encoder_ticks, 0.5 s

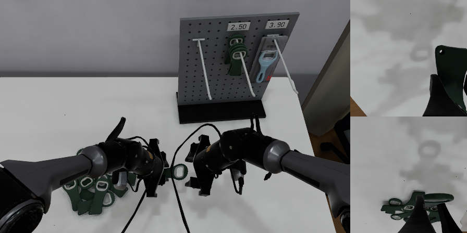R joints 37 104 -62 24 35 110, 281 -27 146, 10 39 -92, -100 4 -9, 58. L joints -36 107 -57 -20 25 -105, 295 45 107, 16 -36 -92, 98 -3 18, 31. Camera 7 23 844, 53 -1 -84, -1 -100 1
2473,3232,1339,2325,2442,3303,58,1638,3270,1398,1818,2327,850,31

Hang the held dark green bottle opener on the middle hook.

2499,3313,1292,2343,2397,3309,58,1637,3270,1398,1819,2327,850,17
